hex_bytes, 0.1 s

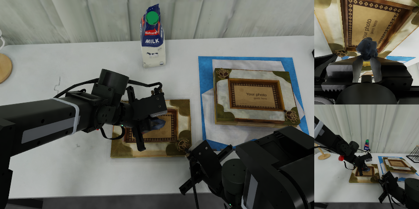R 71 672 184, -55 46 70, -78 1 -63, 0. L -19 634 259, 62 77 17, -20 -5 98, 13. Camera 702, -2 90 44, 100 2 0

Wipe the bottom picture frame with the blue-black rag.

8008008008058027F9FFF85F8867AE800800800FFF
